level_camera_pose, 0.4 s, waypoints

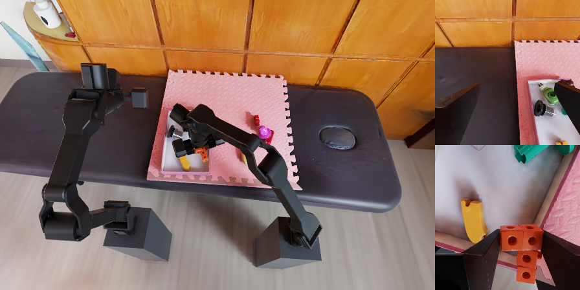R -53 837 449, -3 100 9, 94 0 34, 37. L -284 612 531, 4 62 78, 100 -1 -5, 85. Camera 926, 2 87 49, 100 -2 0
R487709362497600509594500534037 L429653383504562578600499495085

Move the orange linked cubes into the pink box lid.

R484721362496599509593500536023
